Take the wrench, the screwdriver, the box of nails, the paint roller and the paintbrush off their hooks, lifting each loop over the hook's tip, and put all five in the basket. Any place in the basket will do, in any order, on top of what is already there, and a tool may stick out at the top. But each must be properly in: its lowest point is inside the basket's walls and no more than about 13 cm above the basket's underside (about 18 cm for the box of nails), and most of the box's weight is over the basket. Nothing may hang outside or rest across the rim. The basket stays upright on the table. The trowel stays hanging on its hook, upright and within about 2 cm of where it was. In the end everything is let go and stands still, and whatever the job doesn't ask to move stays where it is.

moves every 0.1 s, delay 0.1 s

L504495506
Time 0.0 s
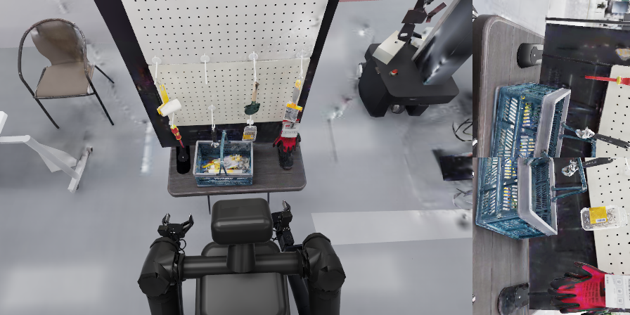C563 R535817356476523594597512522107e563766229 L428829348510520597598483493107e443769229

L509489512501499501500
L520476525502499502500e488500502
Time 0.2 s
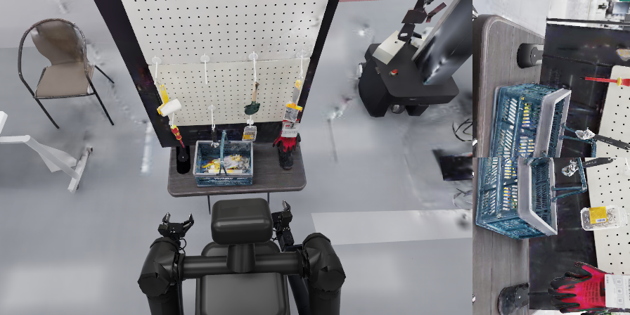C563 R535817356476523594597512522107e563766229 L428828349509520597598484494107e443769229

L528467535503499502500e485502505
L533459541504501502492
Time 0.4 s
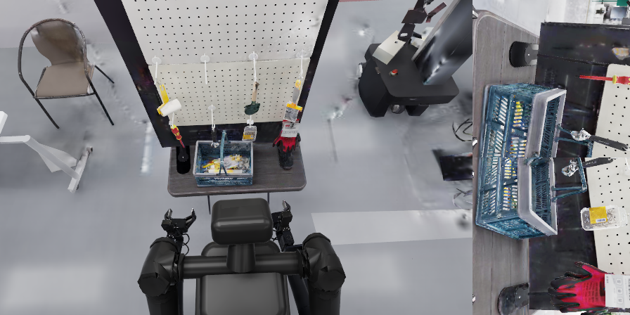C563 R535817356476523594597512522107e563766229 L432824355506520598599485497107e441770229

L533458543504500502492
L531455545504499502482e491512523
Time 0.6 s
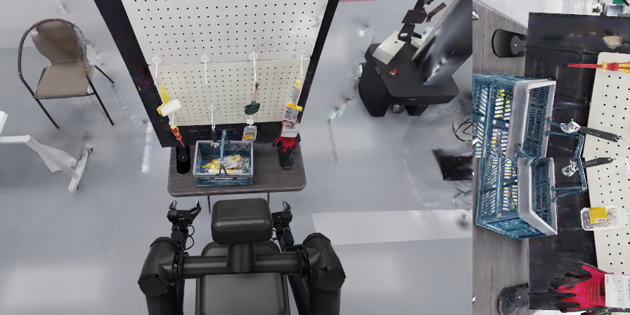C563 R535817356476523594597512522107e563766229 L438817363506519598599487496103e440771231

L531455546504499501486e485513529
L531454546504501502479
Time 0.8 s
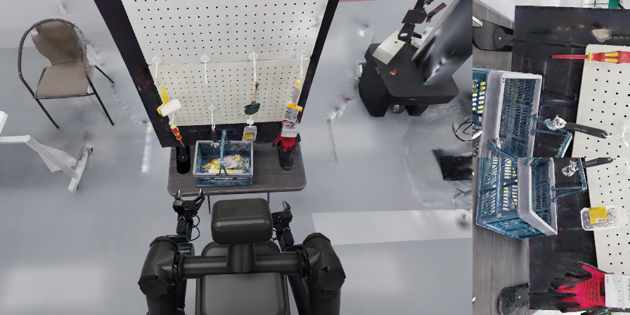C563 R535817356476523594597512522107e563766229 L443809372504518598599489498093e439773236

L531455547504500502485
L530453547505499502479e497515545
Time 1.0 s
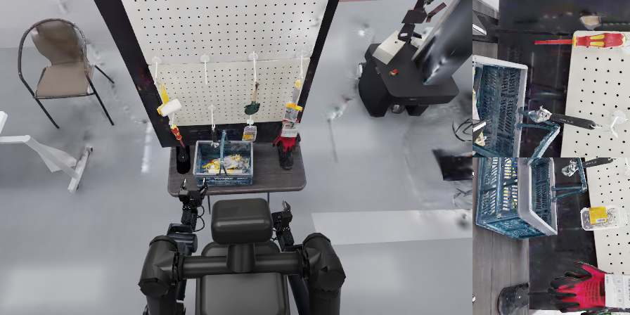C563 R535817356476523594597512522107e563766229 L449801381503517598600491498081e437776243

L531453547505499501486e494513551
L532456546506499503483
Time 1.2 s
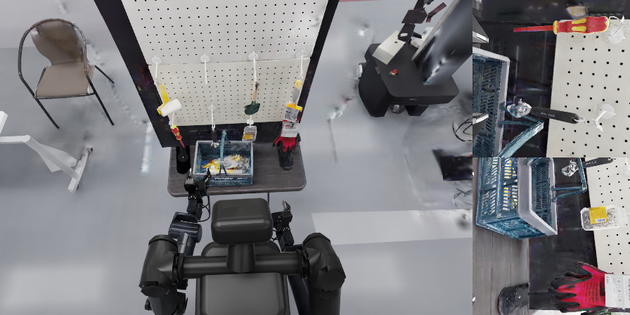C563 R535817356476523594597512522107e563766229 L454793390501515599600492500069e438779251

L533460545506498503489
L531472537505498503493e504504549
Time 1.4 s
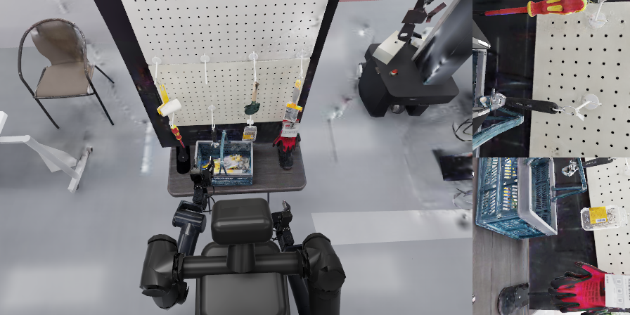C563 R535817356476523594597512522107e563766229 L460786399499512599600495501059e438781261

L528479531506498504500e497500544
L520488521505499504500
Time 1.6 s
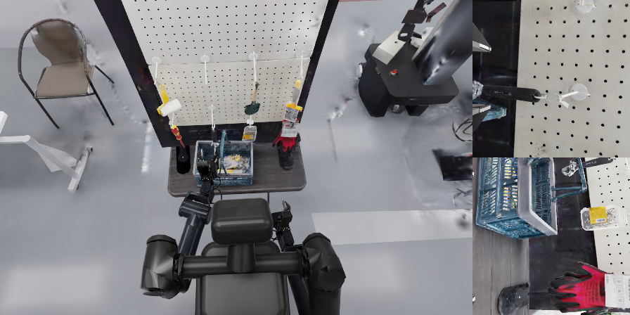C563 R535817356476523594597512522107e563766229 L465781406497509600600497504055e439782270

L514491514503499502500
L506496507e493498513
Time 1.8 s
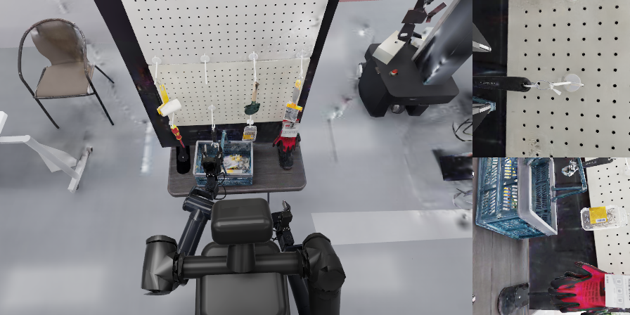C563 R535817356476523594597512522107e563766229 L468779410496506600600499504055e439782275

L503497502e490499508
L500498501
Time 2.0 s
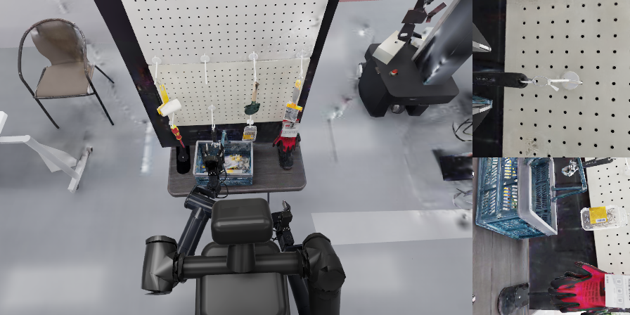C563 R535817356476523594597512522107e563766229 L469779411495506600600499505055e438782277

hold
hold
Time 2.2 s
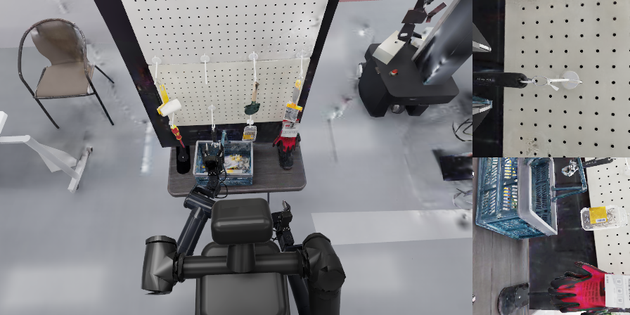C563 R535817356476523594597512522107e563766229 L469779411495506600600500505055e437781278

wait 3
R498495506501501500500 L501499511
R496489513 L502498521
R490476528502503499500e510510516 L501497529e494494532
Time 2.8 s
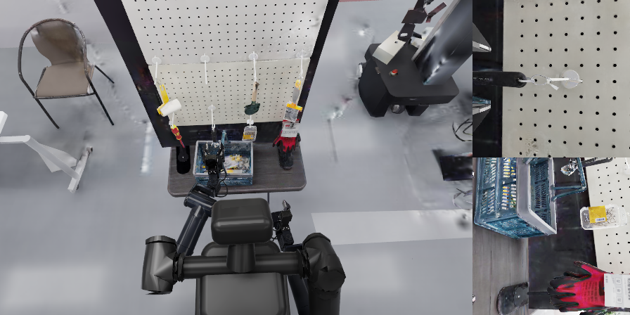C563 R534817357476523594597512521107e563767230 L470779414495506600600500505055e437781280

R486466539504506498500e511515524 L499498533e490491537
R480460546505503499500 L498498527501500502484
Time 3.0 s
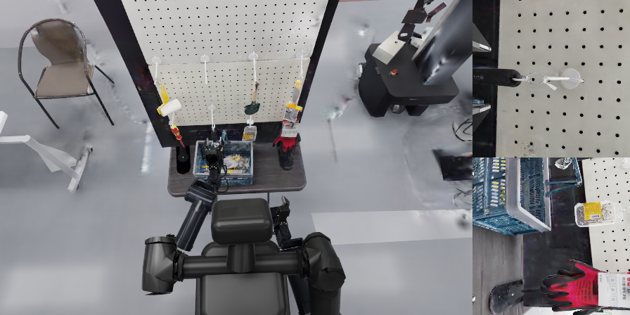C563 R533812363481522596598510517107e564769233 L470779419495506600600499505055e437780286

R479461548504502499500 L500497519501500501484
R481461551503502500491e500520545 L501499509500500500460e489494514
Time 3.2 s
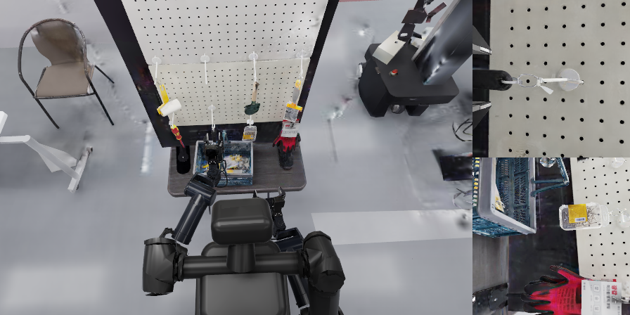C563 R528805372483520596598509515107e563772240 L469779424495505600600500505046e435779292

R480462552502501500491e505519552 L501499503500500500460e484494511
R479462553503500499487 L499499501501501502470
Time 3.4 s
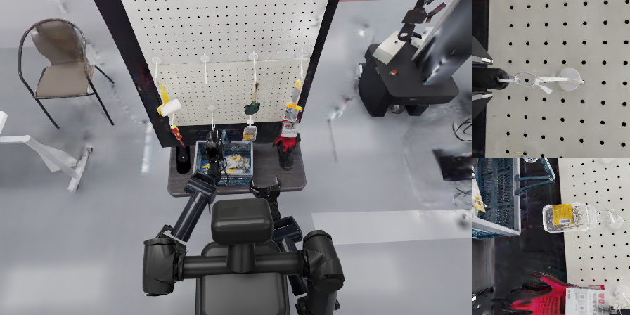C563 R525798382485520597599509513103e562776249 L469779426495506600600499505026e433778294

R479463552503501500491 L500499500500501501479
R481465549503503500492e495507557 L500495500500500500479
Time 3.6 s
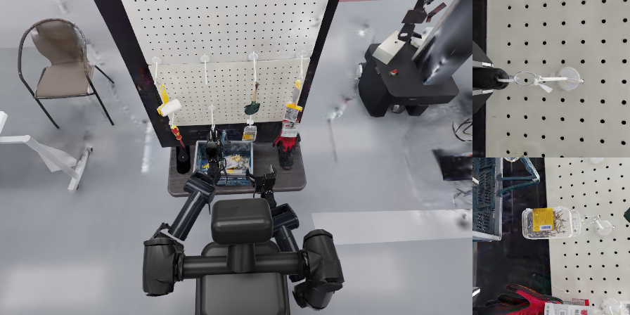C563 R520791393486519597599508513095e561779260 L469778426495506600600500505021e431777295

R483464547503504499495e499503558 L500491499500500500479e488495507
R485469538504504497500 L501490494e484495504
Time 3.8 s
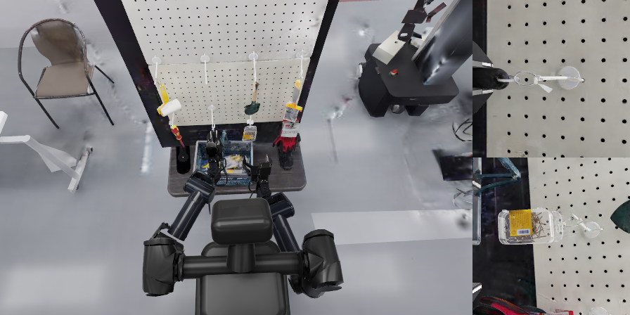C563 R516785402489517598599508510090e558780270 L469778425495506600600500505021e430777295

R487473530505505498500 L502489489
R491484519503503499500e502497527 L502493483
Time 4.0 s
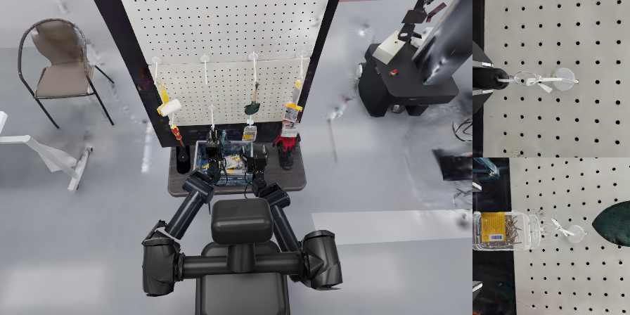C563 R514779409493514599600506507089e557780279 L469776424495506600600500505021e427776296

R494489512502502500500e512497523 L500497479
R498494506 L498500480
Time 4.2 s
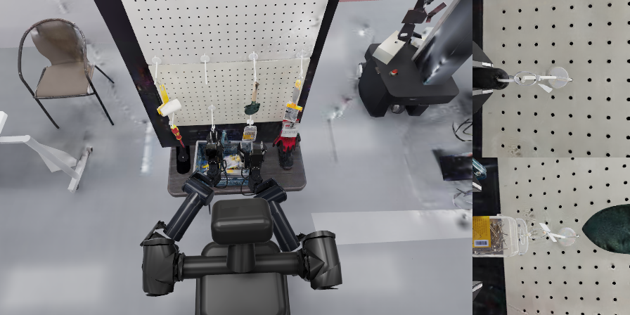C563 R512776413495513599600506504089e556780284 L470774421495505600600500505021e426776294

R497498502 L498500482e486499490
Re510499506 L498501490e489498496
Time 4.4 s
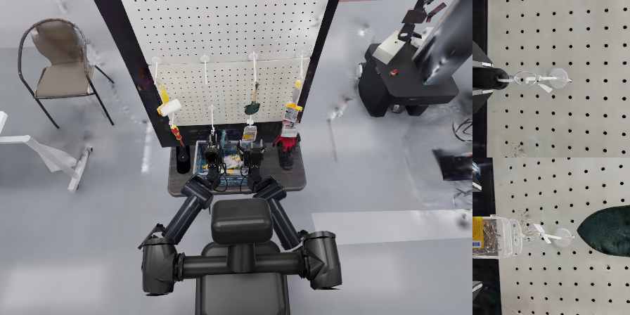C563 R511775414495512599600505504089e558780286 L469774417495506600600500505022e424777291

Re510499506 L500500497
hold
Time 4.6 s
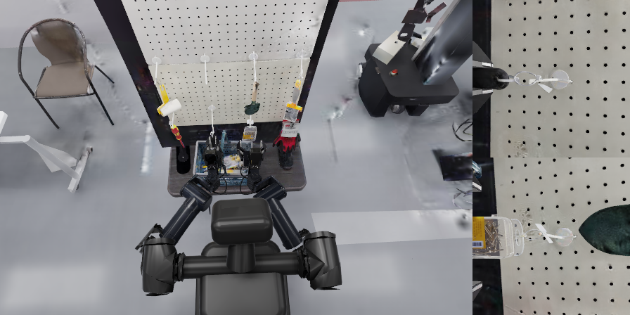C563 R512775413496512599600506504089e559779287 L469774416495506600600501505021e422776290

hold
hold
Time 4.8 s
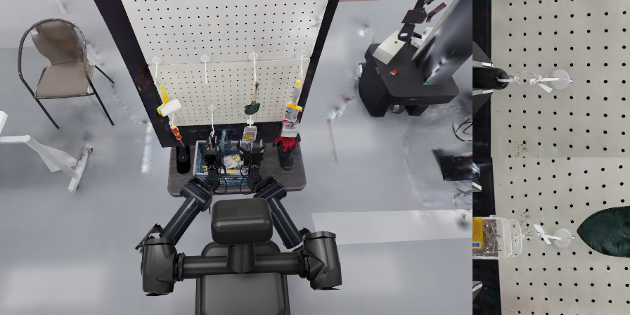C563 R511775414495512599600505504089e560779288 L469774416495506600600501505021e422776290

hold
hold
hold
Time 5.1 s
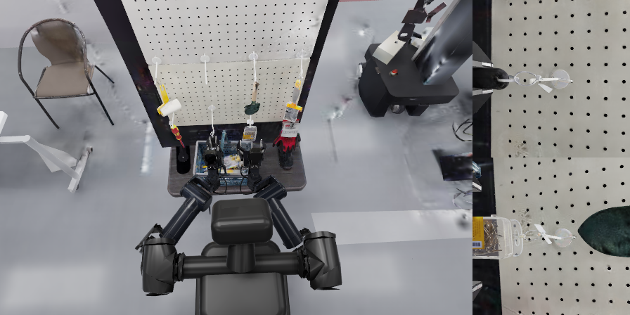C563 R511775414495512599600505504089e560779287 L469774415496506600600501504021e422776290

hold
hold
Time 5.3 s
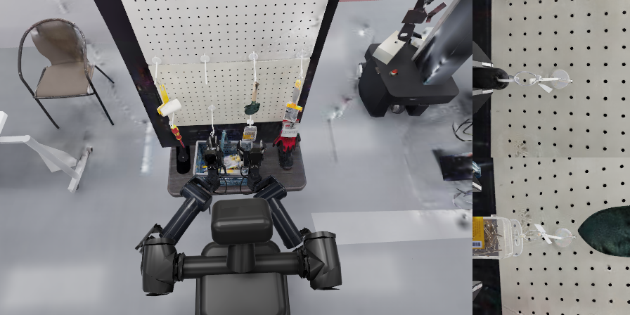C563 R511775414495512599600505504089e560779288 L469774415496506600600501504021e422776290

L496506500497499498490
L493512500494498496490
L485524500487496493490
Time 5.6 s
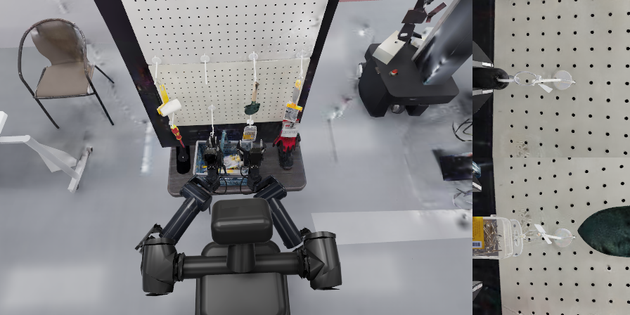C563 R511775414495512599600505504089e560779288 L469776415495509600600499505021e422776290

L480534499482495490490
L478537500480494489490
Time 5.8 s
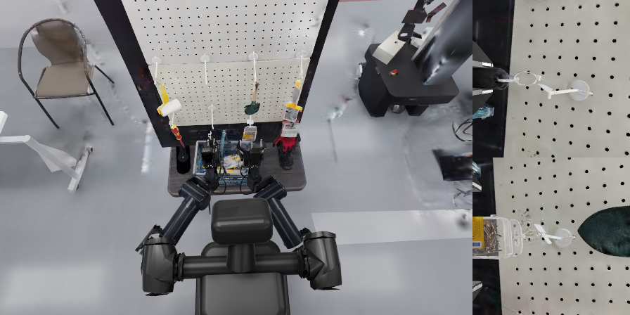C563 R511775414495512599600505504089e560779288 L466782415493520598599493508021e423777290

L479540501479494489490
L484541503479494489490e506498511
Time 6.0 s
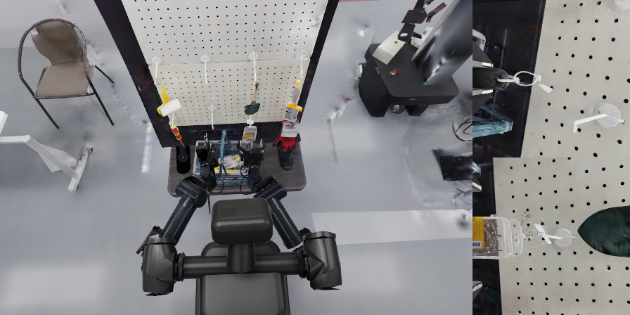C563 R511775414495512599600505504089e560779288 L462790415492535593598486513021e424777290

L488540505479493489490e507496518
L495539508479494489490
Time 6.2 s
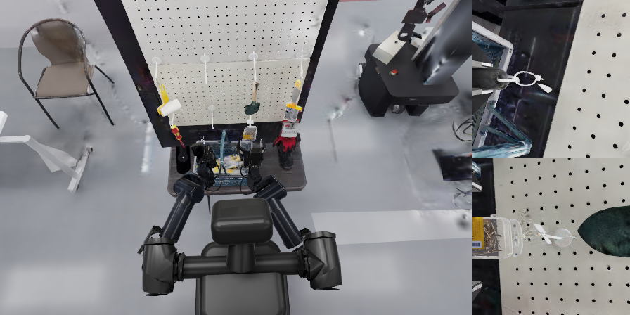C563 R511775414495512599600505504089e560779288 L459800414492551586596480521021e426777292

L501540509479494489490
L505540509480494489490
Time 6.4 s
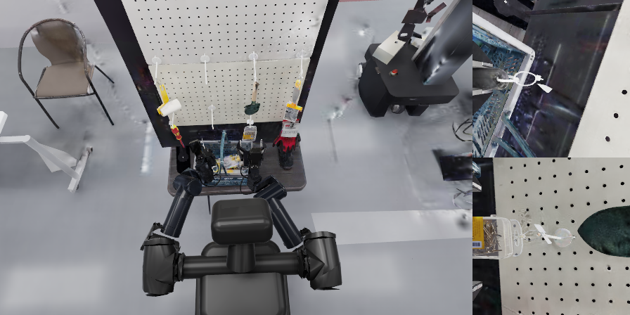C563 R511775414495512599600505504089e560779288 L458809415494564577593476528021e429776297

L507540509481494489490e512487532
L505539506482495490490e506485531
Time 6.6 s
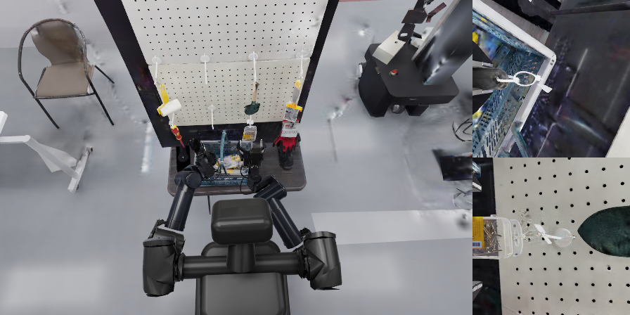C563 R511775414495512599600505504089e560779288 L460818417497575566589472536021e432774302

L501537505484496492490
L501533503487496493490
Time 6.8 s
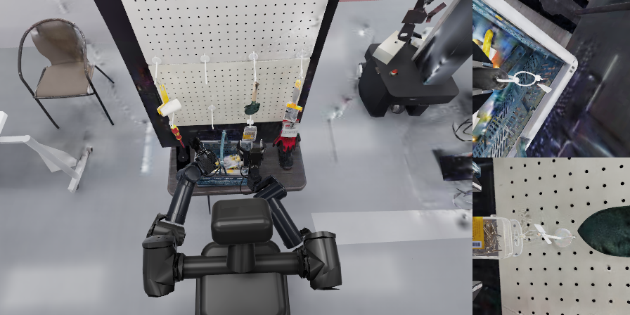C563 R511775414495512599600505504089e560779288 L460826417500583556586471542021e433771308

L502530502488497494490
L502524501491498495490e501484522
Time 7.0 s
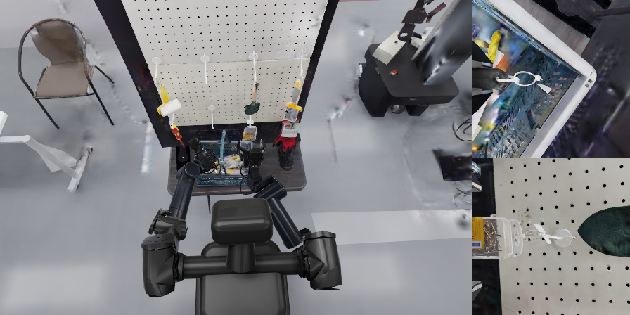C563 R511775414495512599600505504089e560779288 L460833417503587548583471547022e435768313

L501518502493498496490e498484520
L497513501495499499490
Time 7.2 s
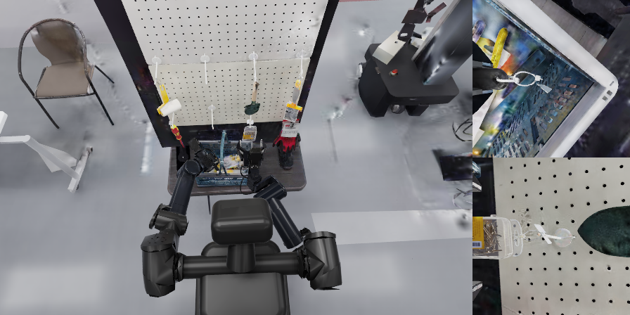C563 R511775414495512599600505504089e560779288 L461838417507590543581470551021e435766317

L498508501497499499490
L501502501
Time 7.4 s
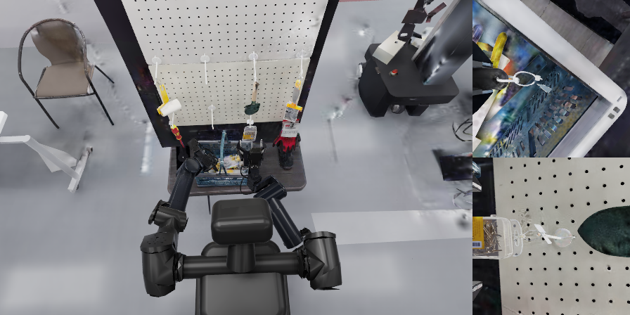C563 R511775414495512599600505504089e560779288 L460841417507591540580471552021e435763320

L502501500
L502500500
